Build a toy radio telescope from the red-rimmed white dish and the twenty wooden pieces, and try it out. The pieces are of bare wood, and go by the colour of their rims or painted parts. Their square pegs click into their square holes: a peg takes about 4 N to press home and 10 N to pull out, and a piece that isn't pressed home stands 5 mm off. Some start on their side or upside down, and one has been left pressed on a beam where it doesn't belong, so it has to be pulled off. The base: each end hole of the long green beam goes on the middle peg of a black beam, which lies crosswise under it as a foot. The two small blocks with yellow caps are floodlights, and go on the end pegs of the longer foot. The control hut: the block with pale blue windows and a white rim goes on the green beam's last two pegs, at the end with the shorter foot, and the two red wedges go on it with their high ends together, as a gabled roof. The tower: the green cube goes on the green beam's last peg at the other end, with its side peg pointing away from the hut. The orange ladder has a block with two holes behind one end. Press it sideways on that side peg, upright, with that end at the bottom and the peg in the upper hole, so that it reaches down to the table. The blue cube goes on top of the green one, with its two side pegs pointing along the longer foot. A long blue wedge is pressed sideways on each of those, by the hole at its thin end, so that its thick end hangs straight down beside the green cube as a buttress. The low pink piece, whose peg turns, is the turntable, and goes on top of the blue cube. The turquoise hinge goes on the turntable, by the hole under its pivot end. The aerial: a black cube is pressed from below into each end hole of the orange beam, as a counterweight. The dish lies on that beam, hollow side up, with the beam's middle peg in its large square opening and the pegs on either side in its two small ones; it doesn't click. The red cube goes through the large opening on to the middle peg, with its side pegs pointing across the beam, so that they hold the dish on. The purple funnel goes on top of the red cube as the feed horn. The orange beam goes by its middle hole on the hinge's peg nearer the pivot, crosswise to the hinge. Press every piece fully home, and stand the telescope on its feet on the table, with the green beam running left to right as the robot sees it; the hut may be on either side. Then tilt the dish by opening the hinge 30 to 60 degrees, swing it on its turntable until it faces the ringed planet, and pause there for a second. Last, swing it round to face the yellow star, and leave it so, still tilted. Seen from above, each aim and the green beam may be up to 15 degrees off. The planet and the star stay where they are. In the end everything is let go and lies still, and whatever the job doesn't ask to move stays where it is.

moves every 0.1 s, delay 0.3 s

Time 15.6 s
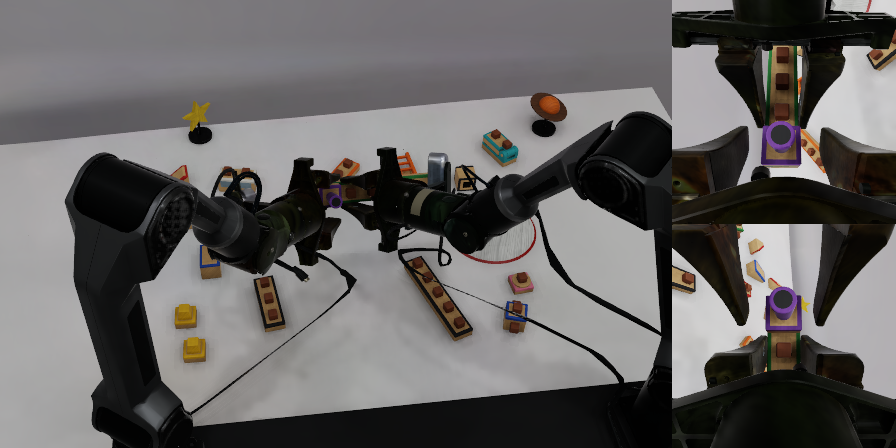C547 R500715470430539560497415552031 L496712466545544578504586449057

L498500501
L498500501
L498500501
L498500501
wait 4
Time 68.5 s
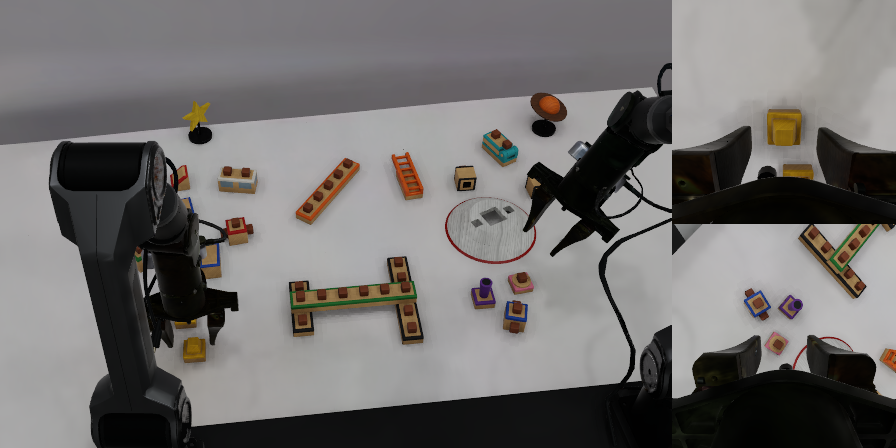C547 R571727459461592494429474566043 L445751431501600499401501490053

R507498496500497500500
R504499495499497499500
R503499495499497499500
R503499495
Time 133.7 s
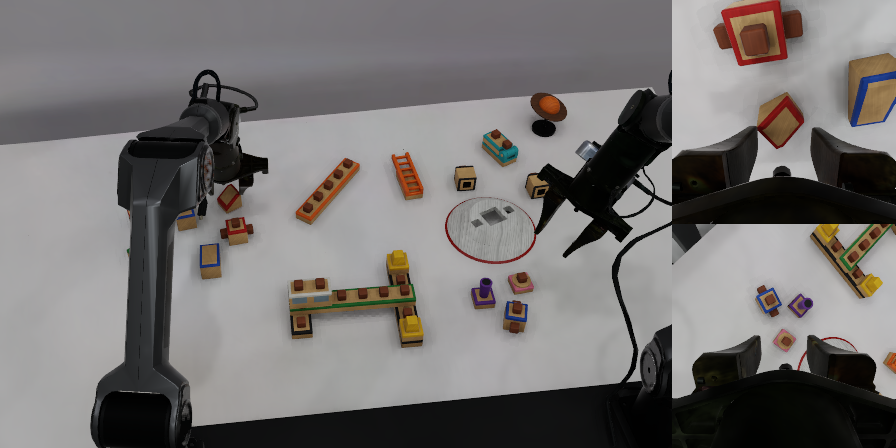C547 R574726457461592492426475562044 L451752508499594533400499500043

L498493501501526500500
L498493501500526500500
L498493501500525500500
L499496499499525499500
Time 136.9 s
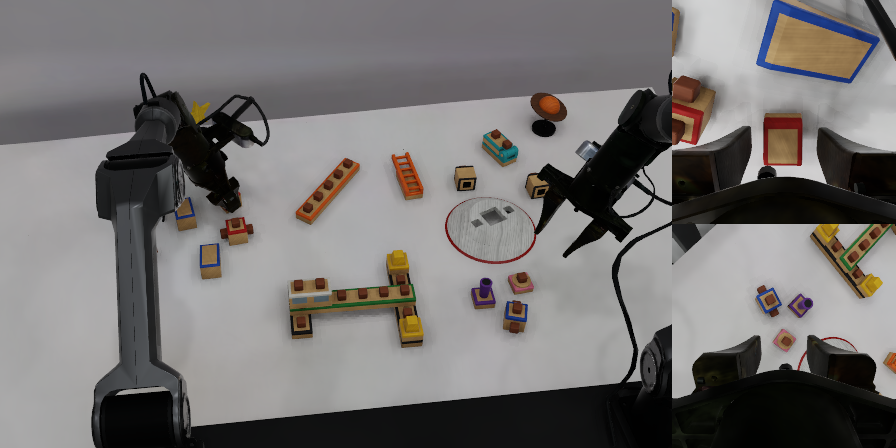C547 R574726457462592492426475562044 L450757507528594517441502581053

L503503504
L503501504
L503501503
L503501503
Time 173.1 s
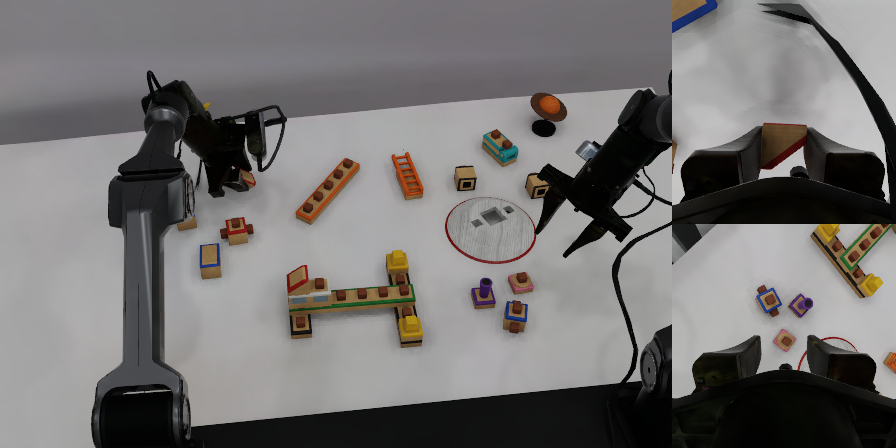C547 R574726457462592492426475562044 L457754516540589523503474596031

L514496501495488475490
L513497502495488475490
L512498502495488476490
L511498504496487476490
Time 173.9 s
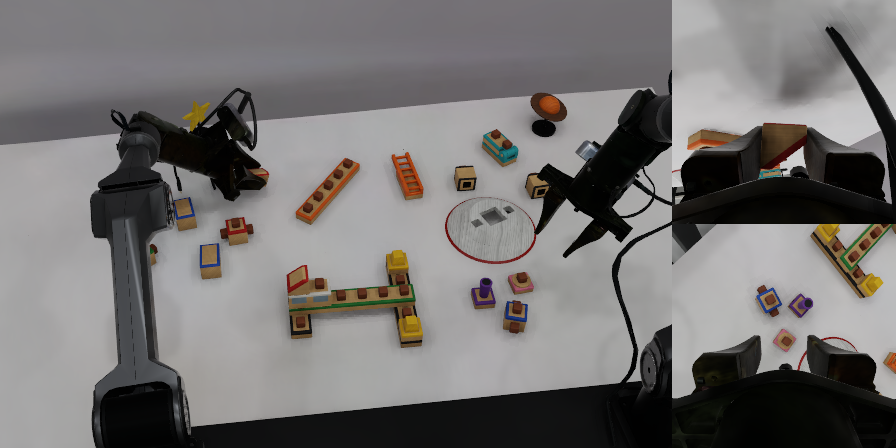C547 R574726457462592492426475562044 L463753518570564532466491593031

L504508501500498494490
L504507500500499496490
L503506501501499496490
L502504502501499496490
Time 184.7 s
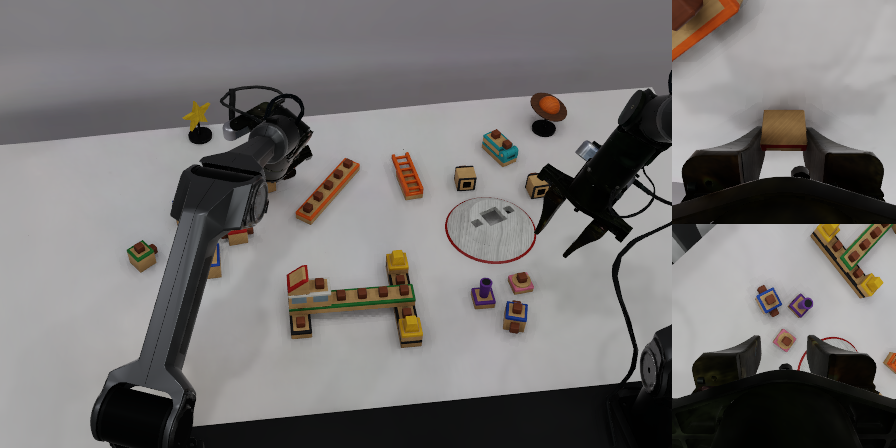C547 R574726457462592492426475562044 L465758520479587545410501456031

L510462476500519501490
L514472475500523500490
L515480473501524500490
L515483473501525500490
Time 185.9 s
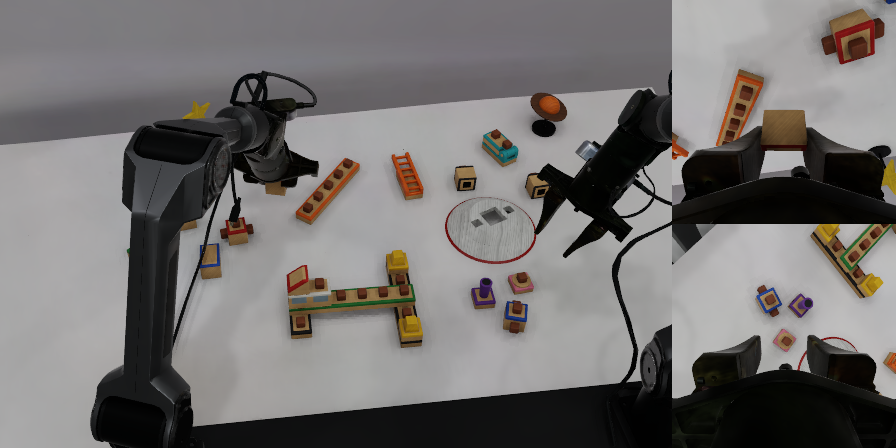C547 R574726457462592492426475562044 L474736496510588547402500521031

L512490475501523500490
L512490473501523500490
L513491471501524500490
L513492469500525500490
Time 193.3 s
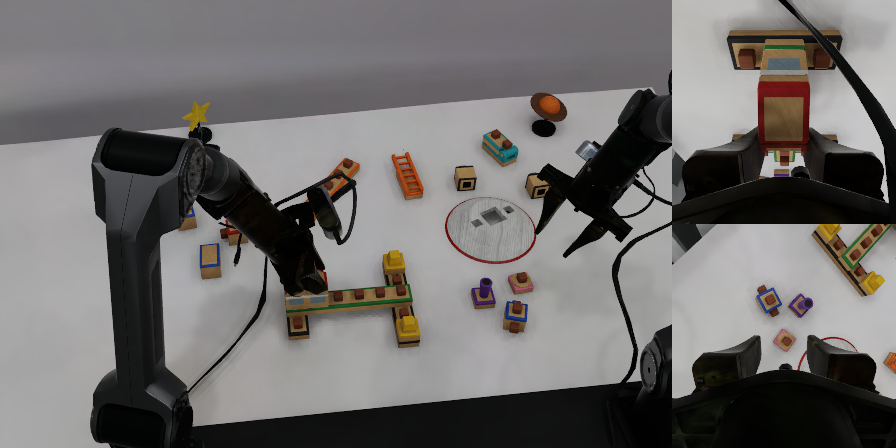C547 R574726457462592492426475562044 L490742451549587504489502599030

L501498501
L501498501
L501498501
hold
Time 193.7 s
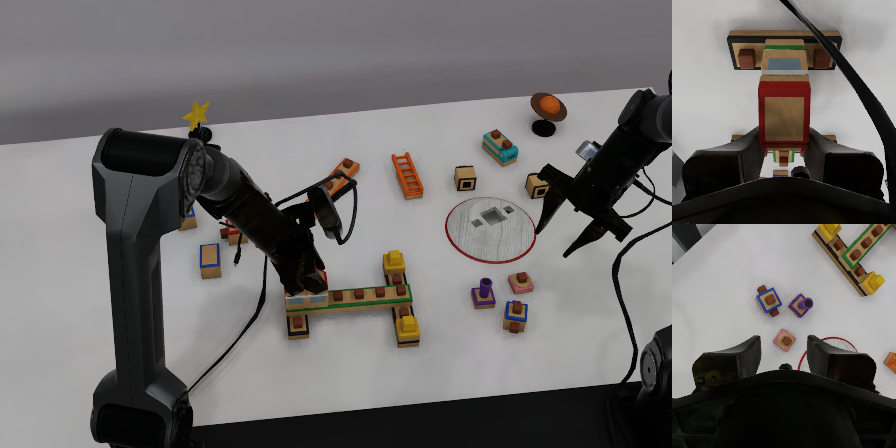C547 R574726457462592492426475562044 L490742451549587504489501599030

L501499501500501500514
L500499501500501500514
L500499501500501499513
hold
hold
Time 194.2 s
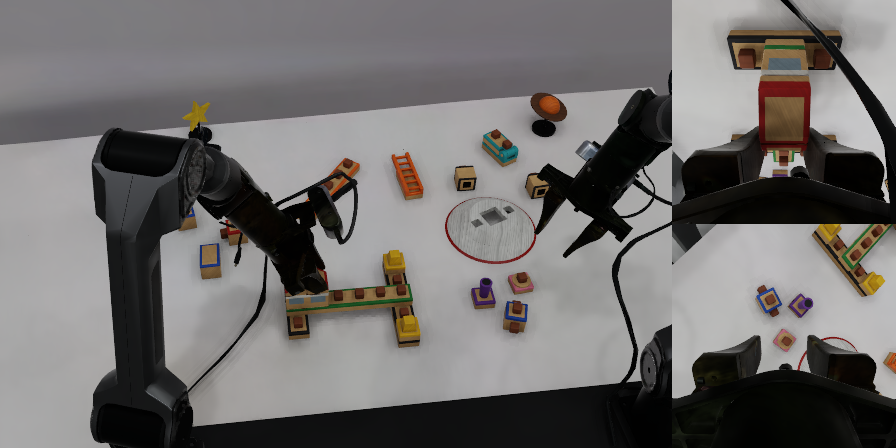C547 R574726457462592492426475562044 L490741451548587504488502599041

hold
hold
L499494498
L497487498
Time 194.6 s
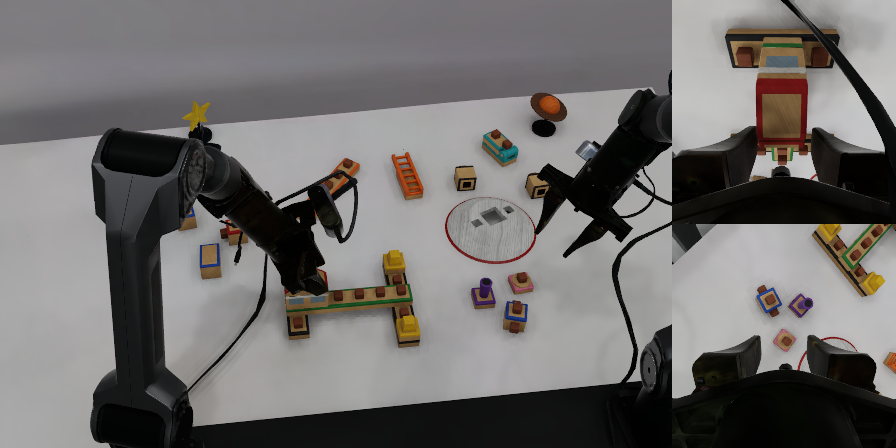C547 R574726457462592492426475562044 L490741452549587505489501599043

L492476499500499501500
L486469500
L474478505498494503500
L464491509497491504500
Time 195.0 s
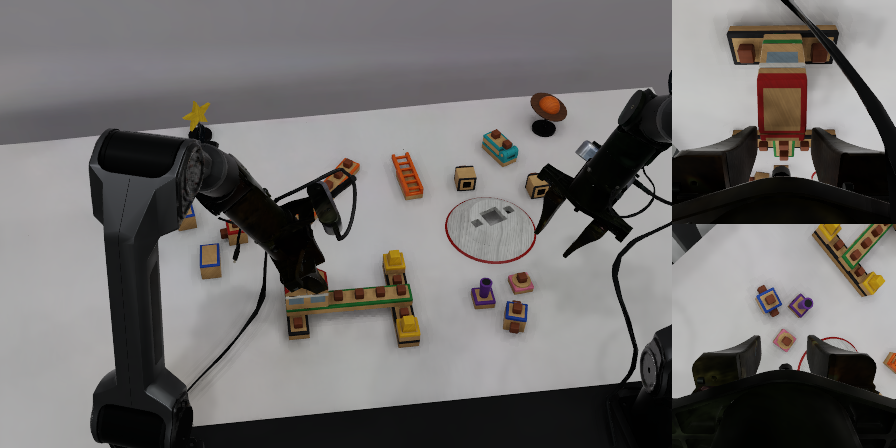C547 R574726457462592492426475562044 L490738452549587504490501599043

L458501512497489506500
L457505513497489506500
L457507513497489506500
L457509513497489506500
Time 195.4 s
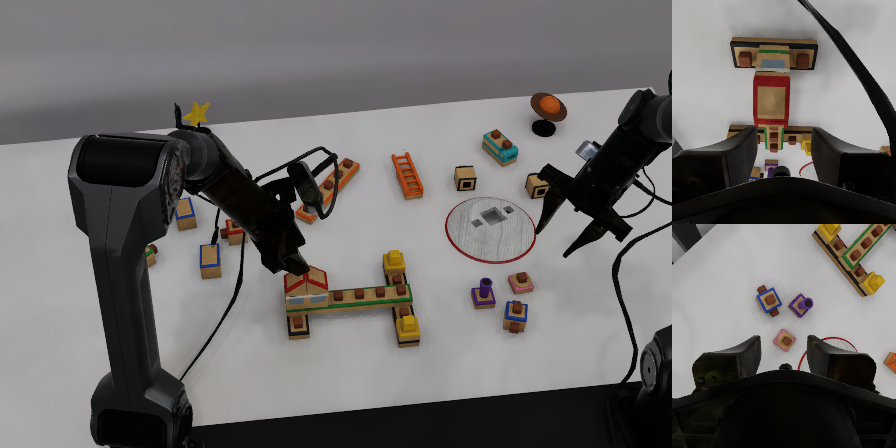C547 R574726457462592492426475562044 L480732454546589507482502598043

L469509508497492505500
L469510508496492505500
L467510510496491505500
L460511512496489506500
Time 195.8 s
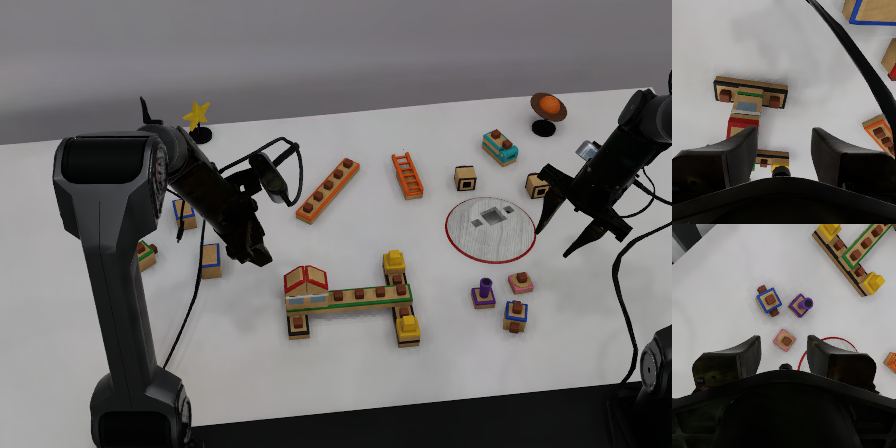C547 R574726457462592492426475562044 L466733459540591511471502596043

L469509508497491504500
L469510508497491504500
L466511509496491505500
L460511512496489506500
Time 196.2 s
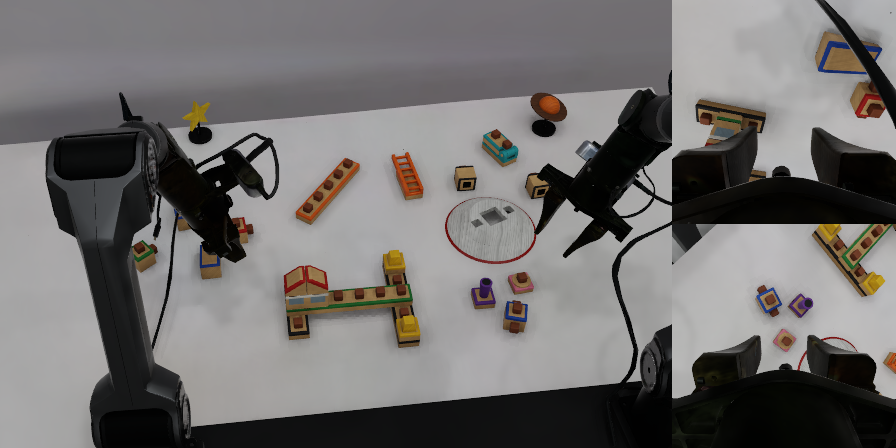C547 R574726457462592492426475562044 L456736463534593512461502592043

L469509508497492505500
L469509508497491504500
L467510509497491505500
L460512512496489505500
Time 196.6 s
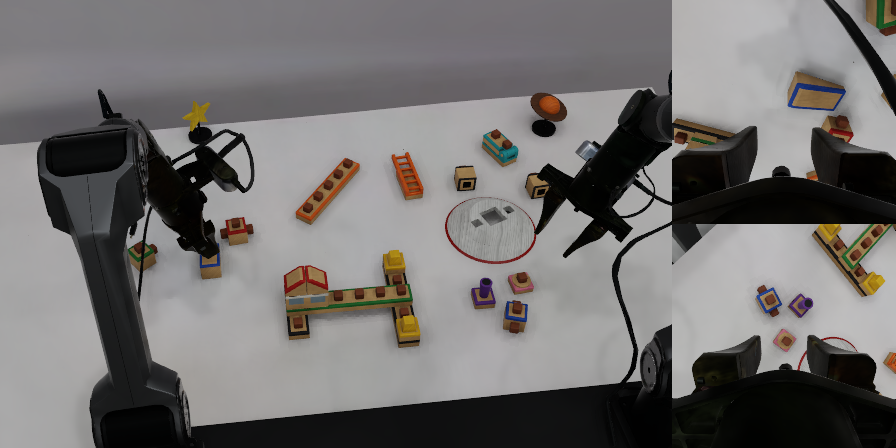C547 R574726457462592492426475562044 L445738466528595513452502588043

L469510508497492504500
L469510508497491504500
L470509508497492505500
L469509509497491505500
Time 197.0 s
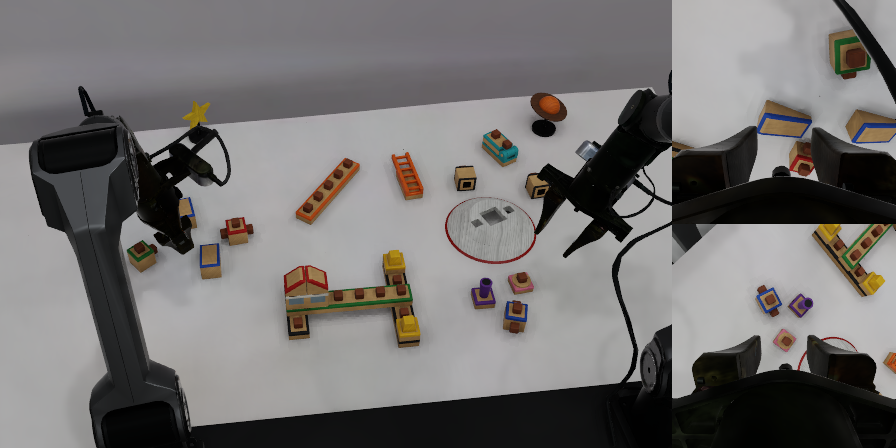C547 R574726457462592492426475562044 L434740470522597513443502582043

L472509507497492504500
L479507504497494503500
L485509503497495502500
L489511502498496502500
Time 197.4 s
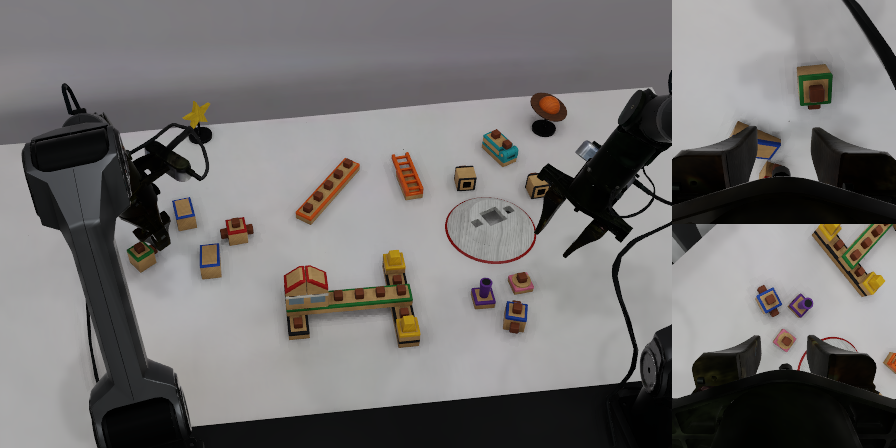C547 R574726457462592492426475562044 L425742473517598513437500577043

L490512502498497502500
L491511502499497502500
L491509503500497502500
L491509503500497502500
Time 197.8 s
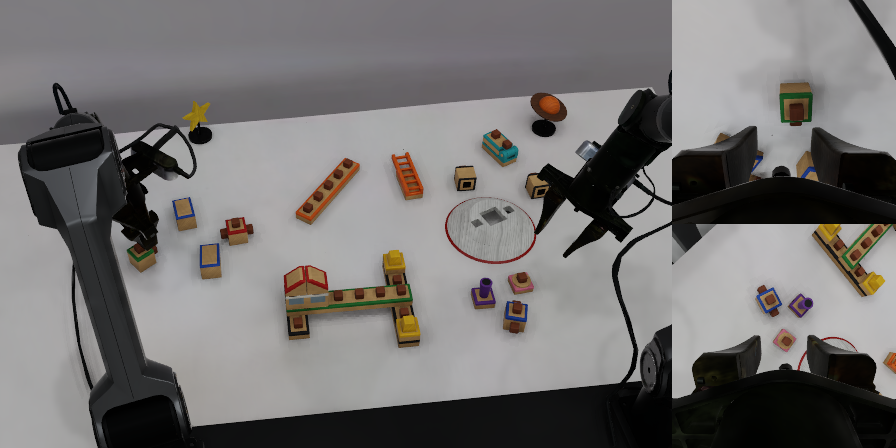C547 R574726457462592492426475562044 L421744474515598511434501575043

L491509504500497502500
L491508504
L494506504
L495504504
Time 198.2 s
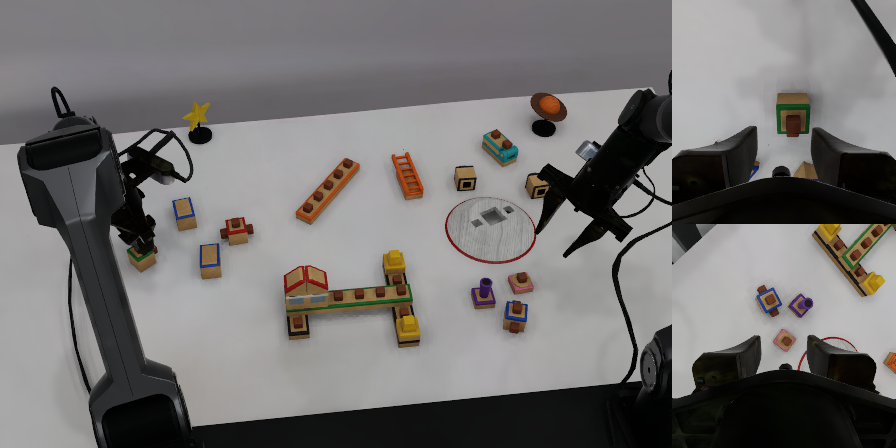C547 R574726457462592492426475562044 L419746474514599510432502574043

L496503504
L496502503
L497503503
L497503503
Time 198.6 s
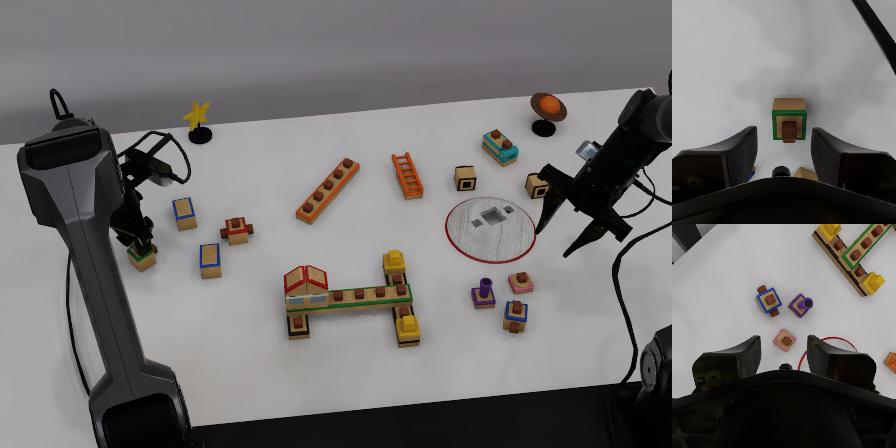C547 R574726457462592492426475562044 L419747474514599510432502573043

L497502502
L498502501
hold
hold
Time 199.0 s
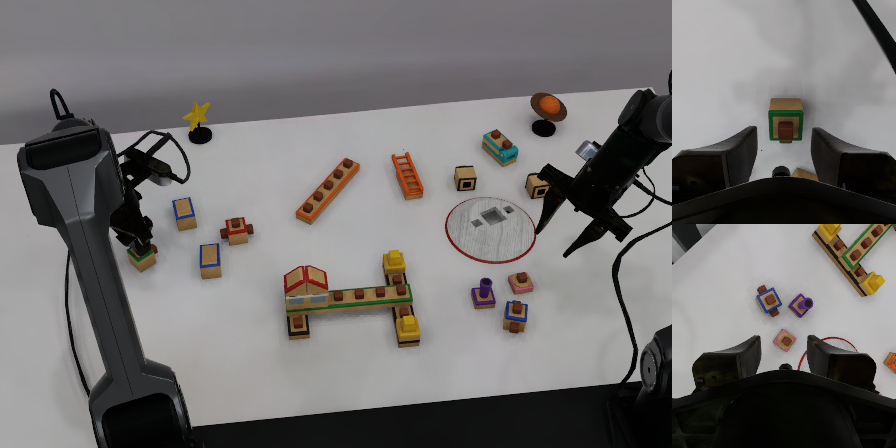C547 R574726457462592492426475562044 L418748475513599511431501573043

hold
hold
L501508500500500500510
L502515501500500499510
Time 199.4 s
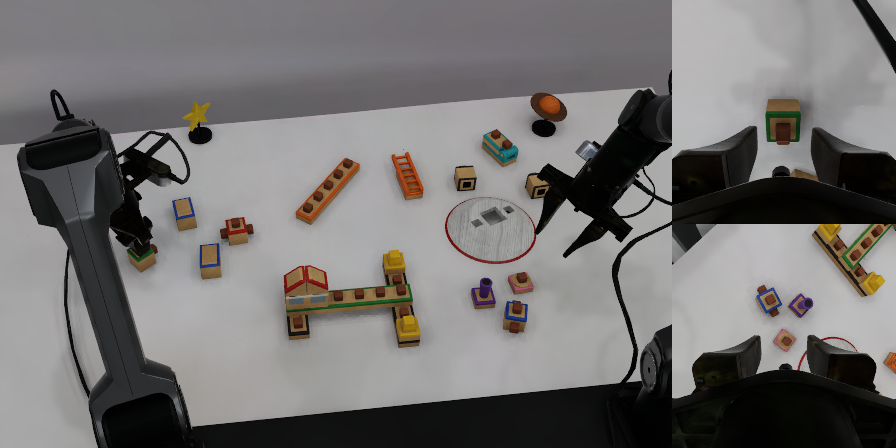C547 R574726457462592492426475562044 L418748475512599511431501572043

L503519501499500499506
L504515500
L504511500
L503509502
L503509502
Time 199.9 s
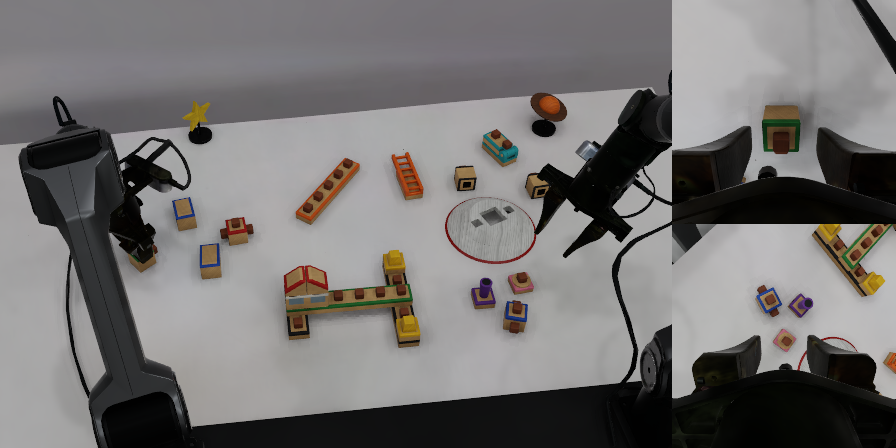C547 R574726457462592492426475562044 L418753475512599510431501572053

L504509502
L504507502
L504507501
L504507501
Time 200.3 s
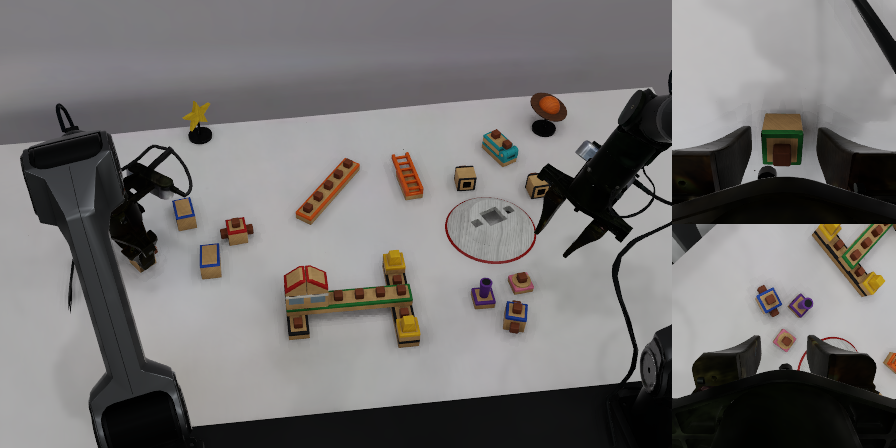C547 R574726457462592492426475562044 L417756475512599510430502571053

L504506501
L505504501
L504501500
L504500500
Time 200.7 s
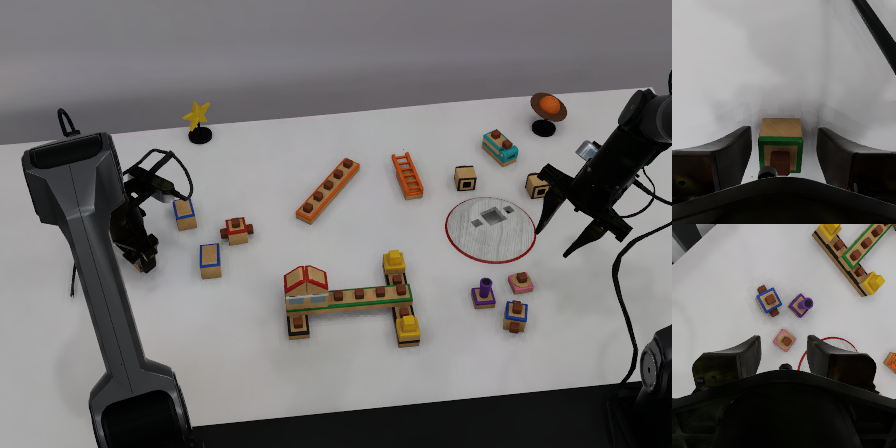C547 R574726457462592492426475562044 L417758475512599510430501571053

L504500501
L504500501
L504500500
L503500500
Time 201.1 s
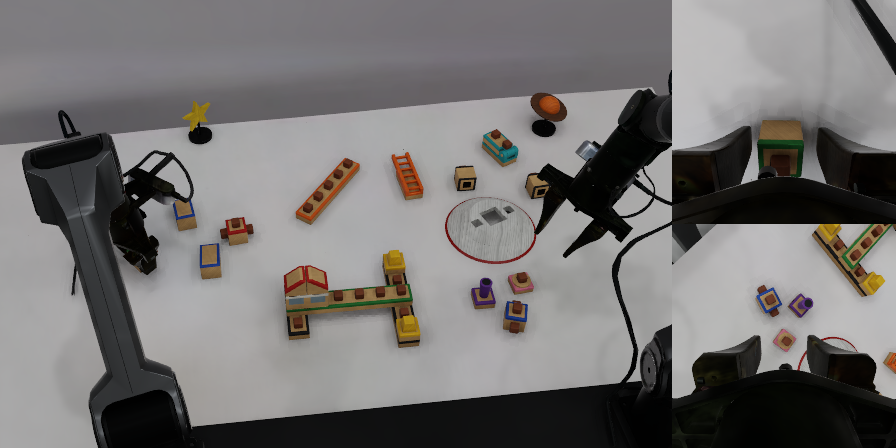C547 R574726457462592492426475562044 L418759475512599510430501571053

L502500500
hold
hold
hold
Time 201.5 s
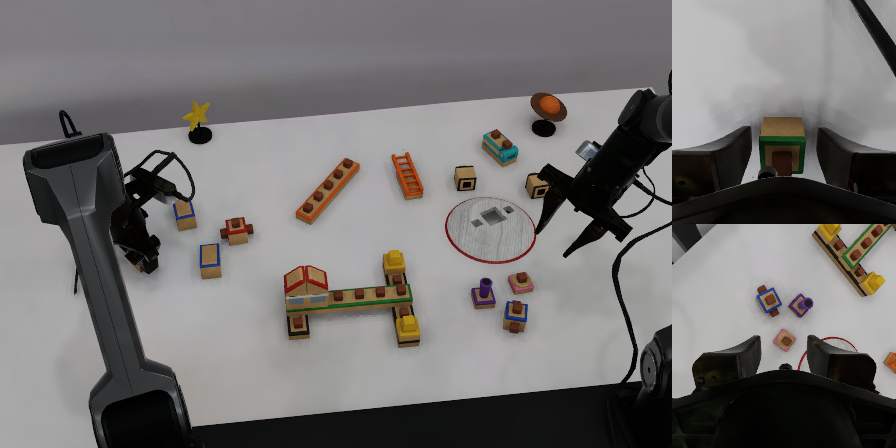C547 R574726457462592492426475562044 L418759476513599510431502572053

L500500499500500500460
L500500499500500500460
L500500499500500500460
L500500499500500500470
L500500500500500500470
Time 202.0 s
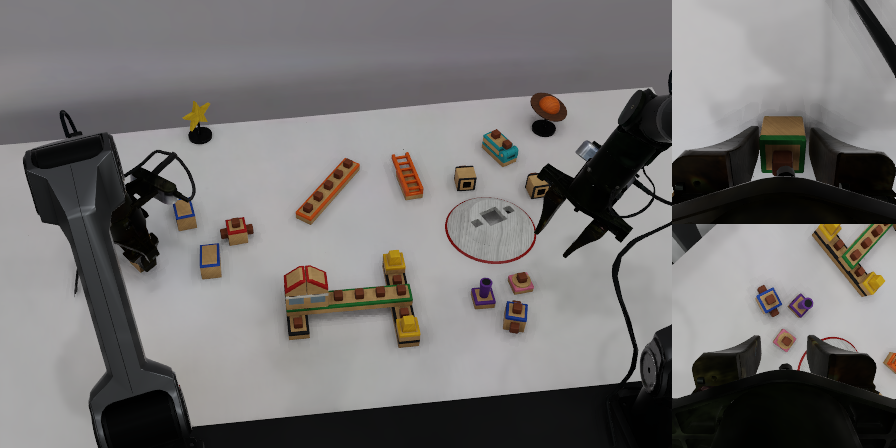C547 R574726457462592492426475562044 L418759476513599510431502572031

L500500500500500500470
R502499508504500498500 L503485501
R504498517509499496500 L507471502
R504498516509499497500 L506473502
R505497521512499496500 L516475504499498500490
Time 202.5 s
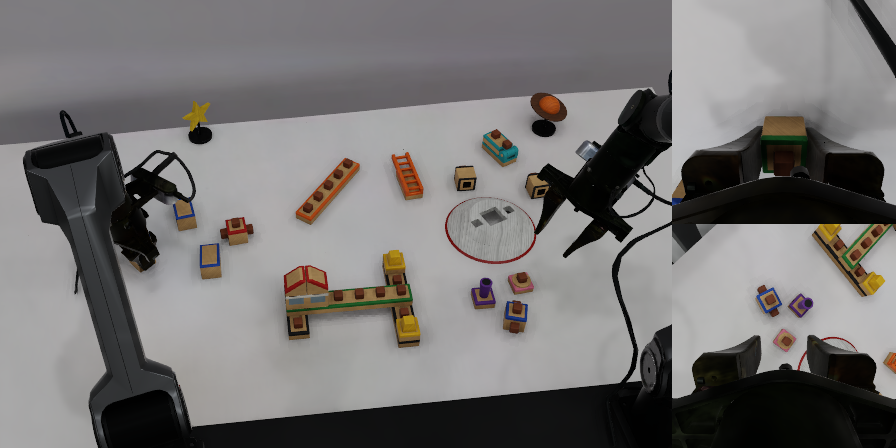C547 R574726457462592492426475562044 L419758476513599510431501572031

R506496524514498495500 L526478506498497500490
R506495528516497494500 L534476509497497501490
R505496523513497495500 L526479509498498501490
R504495520512497495500 L527481508498497501490
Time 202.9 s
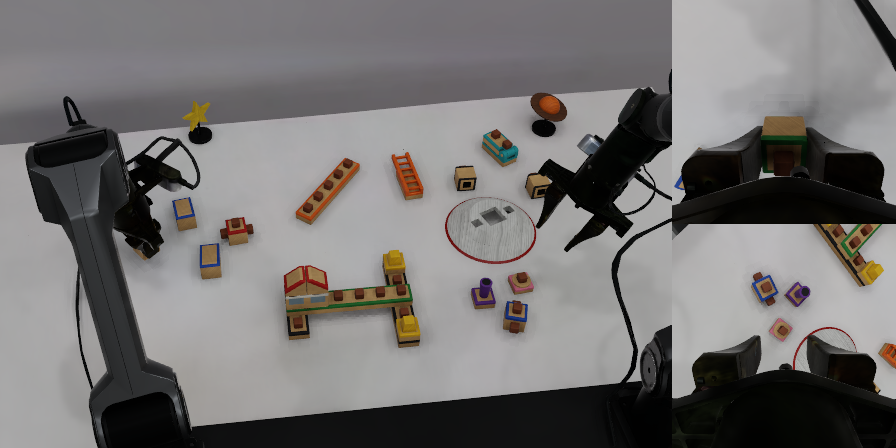C547 R575726462464593500425472560044 L423751477513599511430502572031

R504495519511498495500 L530482507498496501490
R504495521512498495500 L536481507498496501490
R503495517510498496500 L528483506499497501490
R502496512507498498500 L529485505499496501490
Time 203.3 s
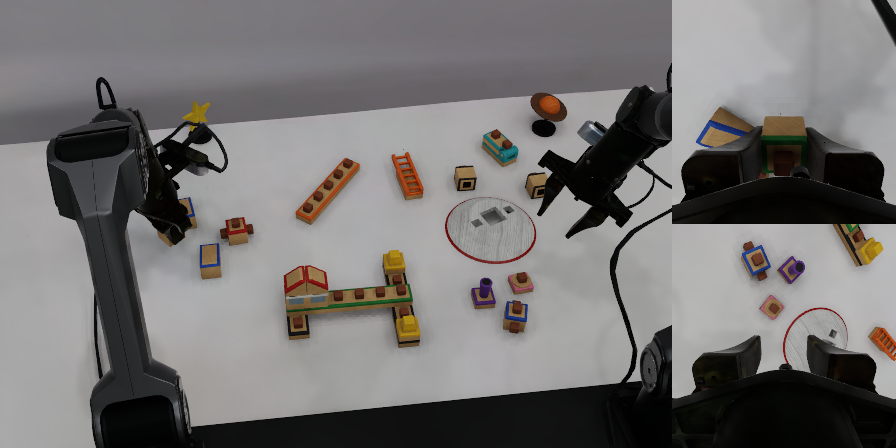C547 R576725468469595510423469555044 L434746480512599509429503570031

R501496508505498498500 L531486505499496501490
R501496506504499499500 L538486505499495501490
R501497505503499499500 L530487504499496501490
R501497505503499499500 L530489502499496501490
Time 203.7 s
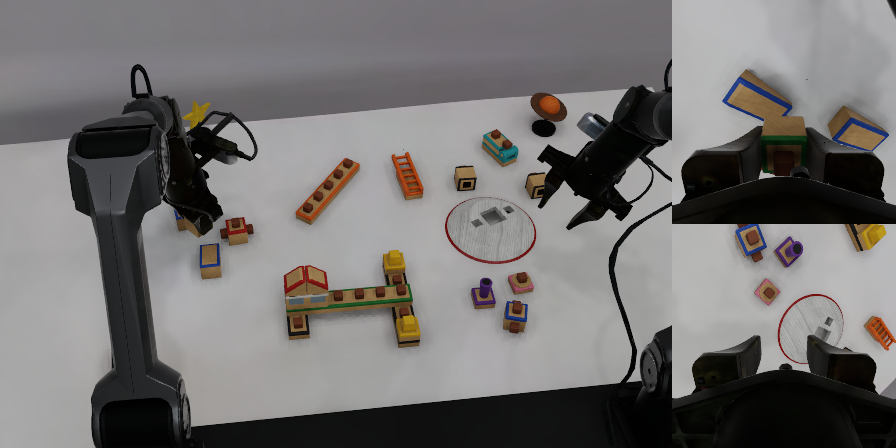C547 R577725471471595515421467553044 L445743481512599507427504568031

R500497504 L532490501499496502490
R500498503 L538490500499496502490
R500498502 L530492500499496501490
L530494498499496501490
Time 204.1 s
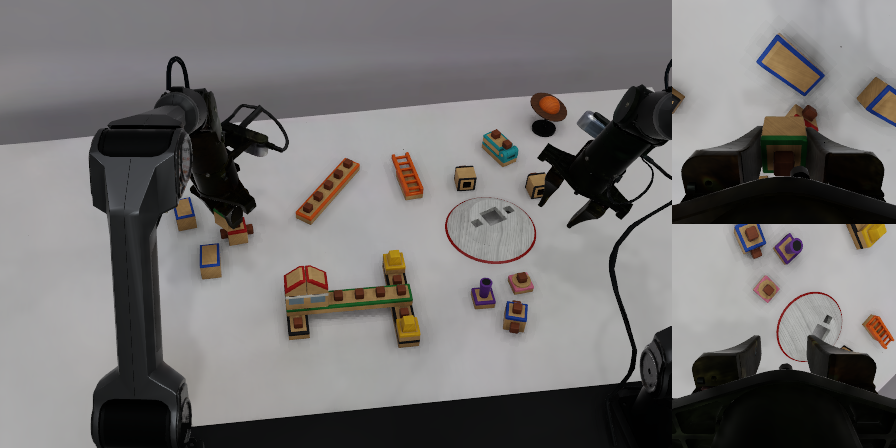C547 R577725472472594517421467552044 L457741482511599507424504565031

L532496497499495502490
L538496496499495502490
L530497496499496502490
L530497495500496501490
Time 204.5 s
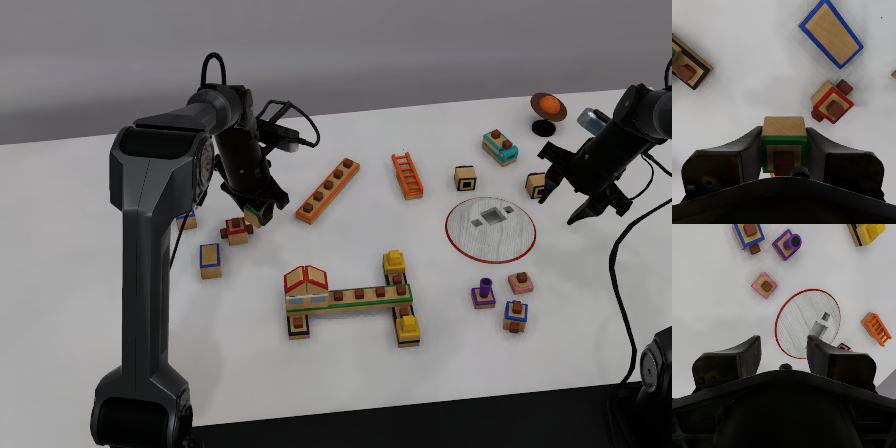C547 R577724472472594518421467551044 L469739481510599507422504563031

L531498494500496501490
L537498492500495502490
L529498494500496502490
L529498493500496502490
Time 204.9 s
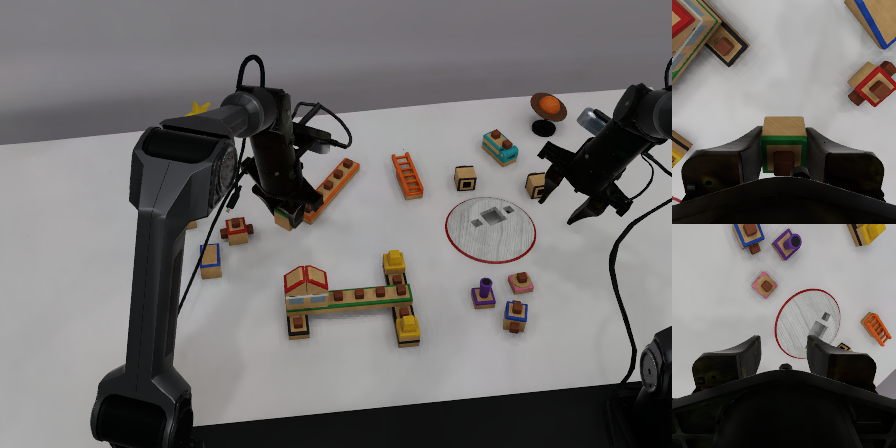C547 R577724472472594518421467551044 L481739479509599506420504560031

L531498491500496501490
L536498489500495501490
L529498491500496501490
L528498489501496501490
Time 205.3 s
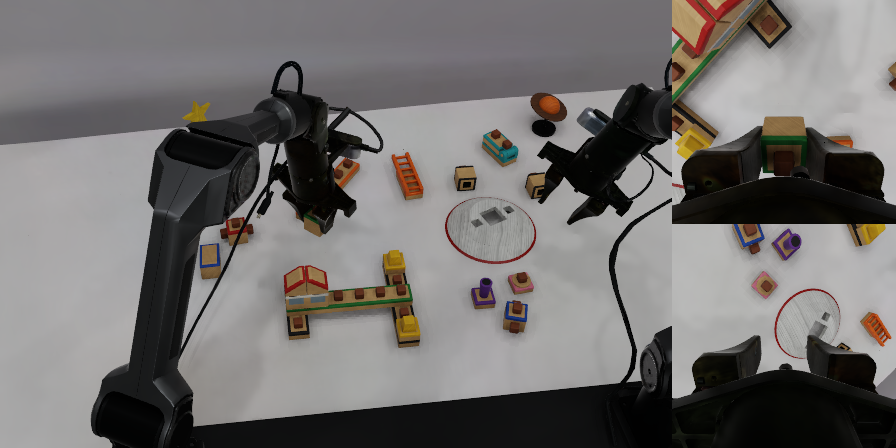C547 R577724472472594518421467551044 L492739476508599507418503558031

L529499488501495502490
L535500485501495502490
L527500488501496501490
L527500487501496501490
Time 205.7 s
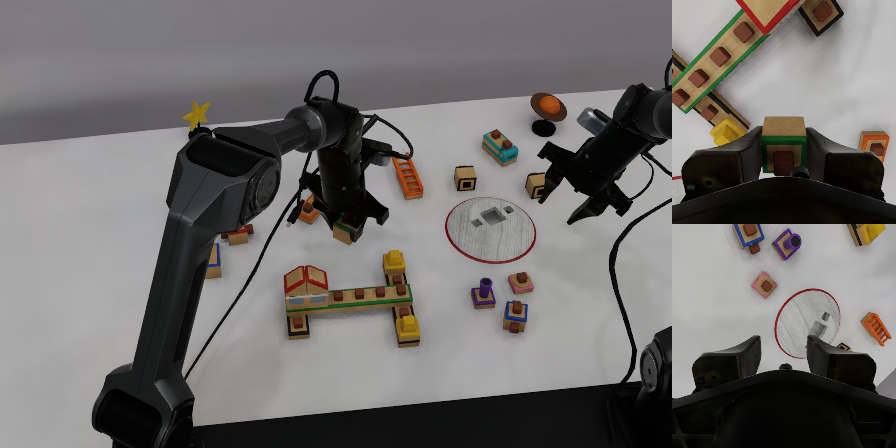C547 R577724472472594518421467551044 L503739472508599507416502555031

L528500486501495501490
L532502482501495501490
L526501486501496501490
L526502485502496500490
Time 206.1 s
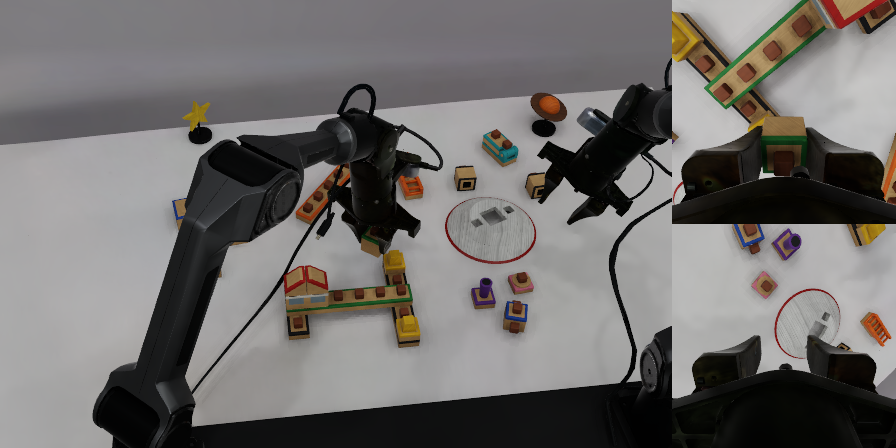C547 R577724472472594518421467551044 L514740466507599508414502552031

L527503484502496500490
L531505480502495500490
L526504486503496500490
L526505486503496499490
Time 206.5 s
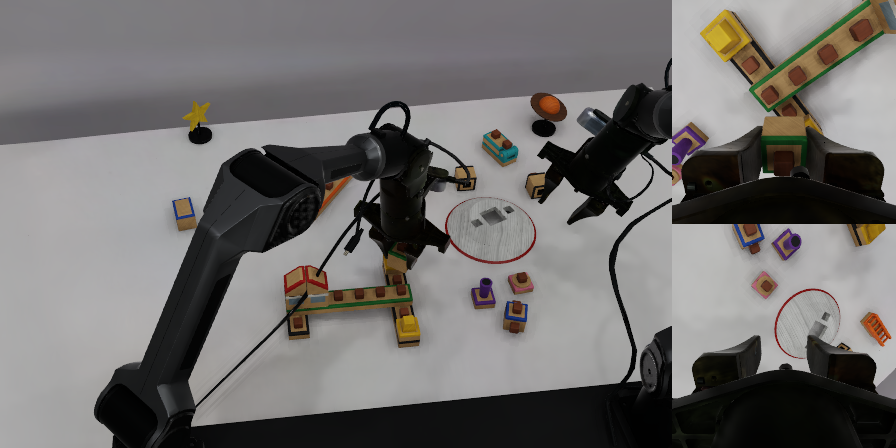C547 R577724472472594518421467551044 L523742459506599509413501549031

L528506485504496498490
L532508481504495498490
L526506485504496498490
L525508484503496498490
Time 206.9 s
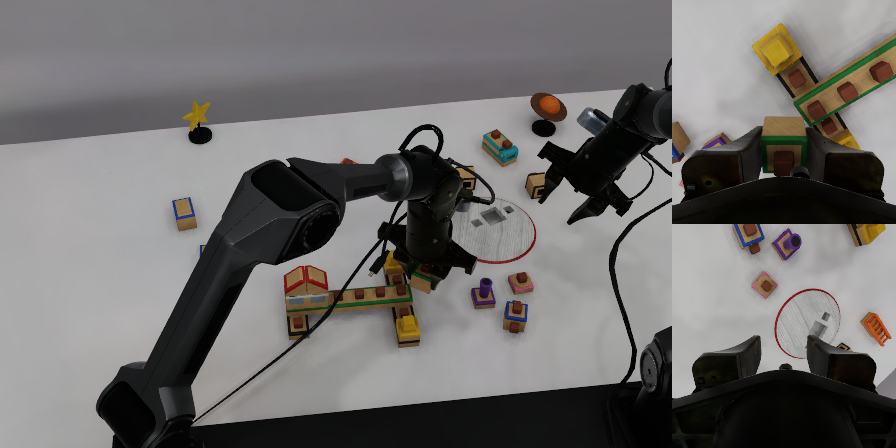C547 R577724472472594518421467551044 L531745452505599509411501546031

L524510485503496498490
L523511484503496498490
L522510485503497498490
L517505492503498498490
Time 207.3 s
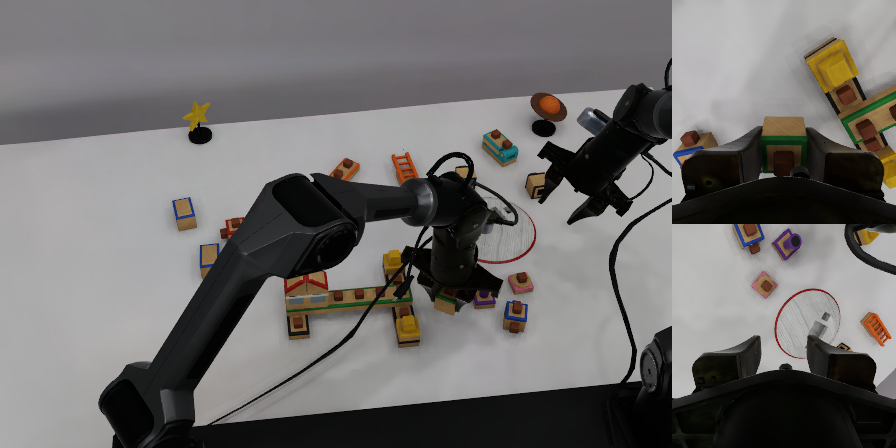C547 R577724472472594518421467551044 L539749444506599511410501543031

L511506498503498498490
L508507502503498498490
L507509503503498498490
L505509502
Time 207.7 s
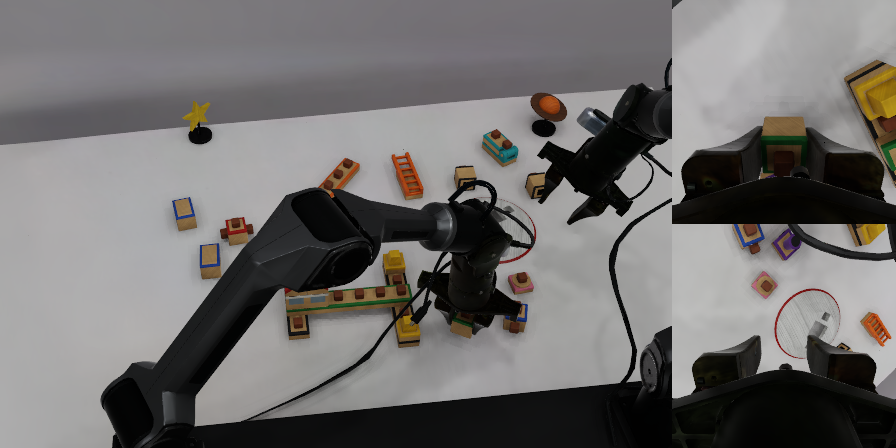C547 R577724472472594518421467551044 L544752439506599512409501542031

L504509501
L503508501
L503508501
L502508501
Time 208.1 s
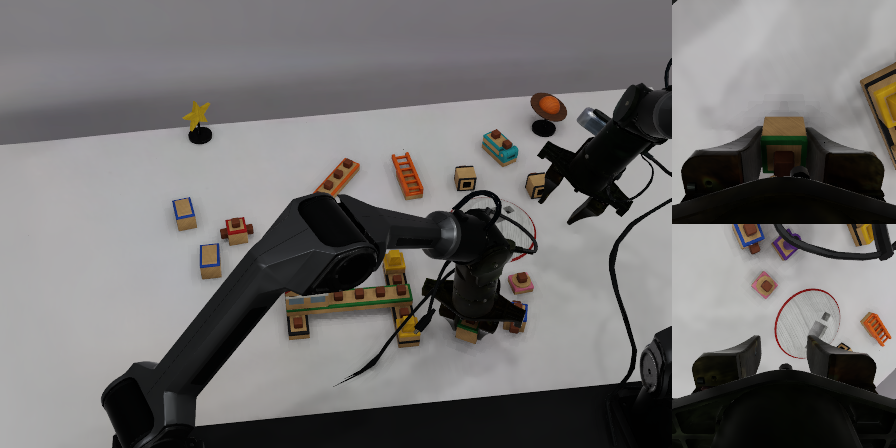C547 R577724472472594518421467551044 L546755438508599514409502540031

L502506502
L502503503
L501501503
L501500503
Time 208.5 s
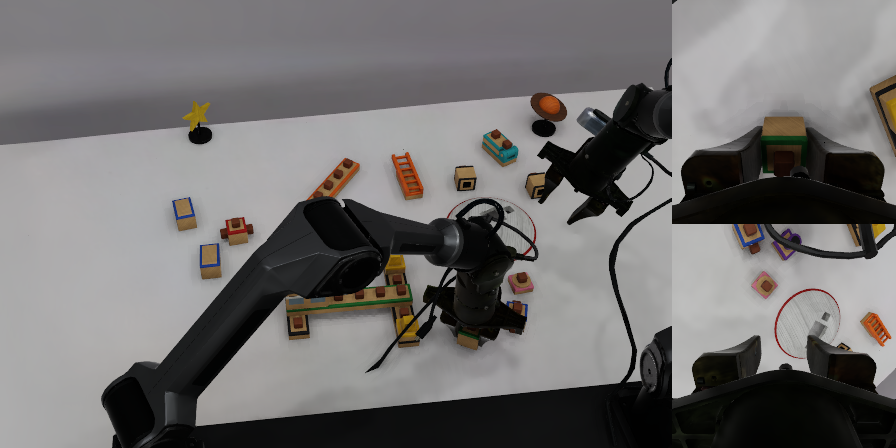C547 R577724472472594518421467551044 L547758438508599514409501540031

L501499503
L501500503
L501500503
L501500502
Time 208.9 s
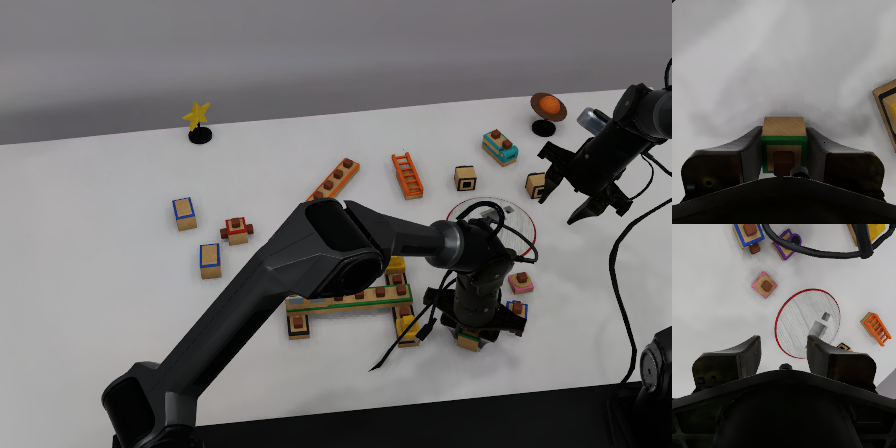C547 R577724472472594518421467551044 L547759438508599514408501540031

hold
hold
L501499501
L501499501
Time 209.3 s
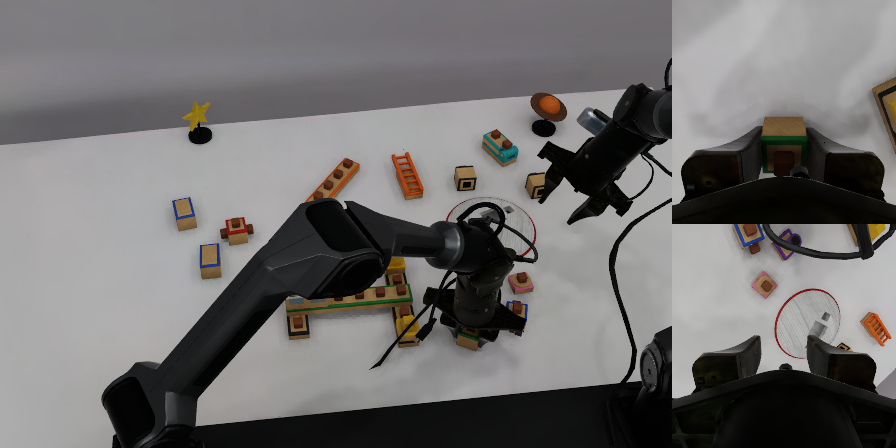C547 R577724472472594518421467551044 L546759438507599515408501540031

hold
hold
hold
R500501499500500500510 L501499501500500500514
R500500500500500500510 L501499500500500500514
R500500499500500500506 L500500500500500500512
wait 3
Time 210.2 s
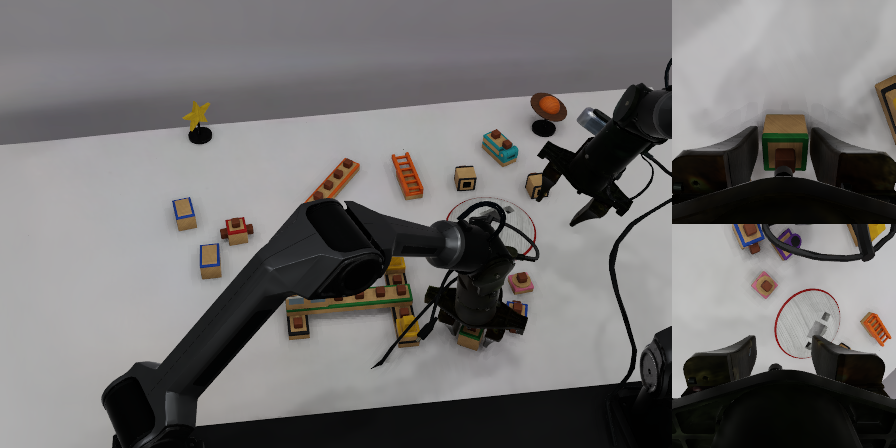C547 R577724472472594518421467551053 L547758439508599515408501540043

hold
R491505508502497498500 L498493499
R482508517504493496500 L498486498
R474512527507491494500 L496478498
R472514534509490493500 L494471497
R473514534509491493500 L492471496
